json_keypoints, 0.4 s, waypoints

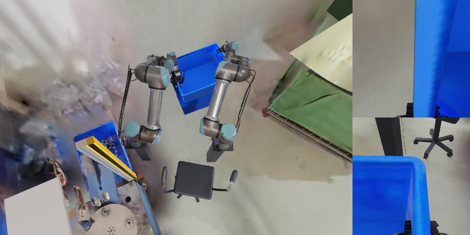R -513 -15 567, 54 24 -81, 37 -93 -3, 22. L -923 371 604, -55 -21 -81, 40 -91 -3, 22. Camera 512 -14 2193, -41 -1 -91, -3 100 0
{"right": {"points": [-577.9, -44.3, 663.2, -520.9, 4.3, 567.1, -505.2, -35.0, 565.9]}, "left": {"points": [-857.3, 396.9, 701.2, -914.6, 352.2, 603.4, -931.4, 390.4, 604.7]}}

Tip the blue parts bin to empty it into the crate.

{"right": {"points": [-576.8, -46.3, 637.3, -512.7, -9.8, 542.1, -505.2, -28.3, 542.1]}, "left": {"points": [-857.8, 395.9, 653.8, -915.6, 358.7, 554.9, -923.7, 377.0, 554.8]}}
